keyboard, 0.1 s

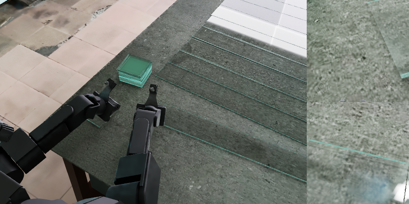R 3 1024 874, 16 63 76, 98 0 -21, 8. L -135 1004 878, 55 62 56, 71 1 -71, 9. Camera 1055, 0 75 67, 100 0 0

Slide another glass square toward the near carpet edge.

R> d6 r1 s3 L> d6 r1 w3 x1
